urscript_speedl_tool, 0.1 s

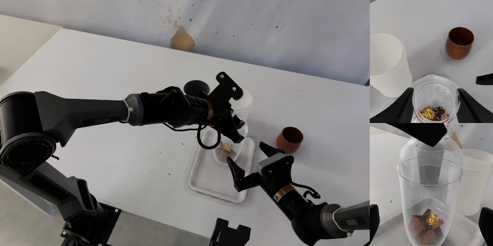R 168 587 340, -44 20 88, 89 0 45, 99. L 131 518 408, 67 64 38, 49 1 -87, 40. Camera 727, 0 80 60, 100 0 0

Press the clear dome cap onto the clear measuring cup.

speedl(in_tool([0.000, 0.000, 0.000, 0.00, 0.00, 0.00]), a=5) # right
rq_move(0) # right
speedl(in_tool([0.019, 0.003, 0.003, -0.01, 0.18, -0.07]), a=5) # left
rq_move(184) # left
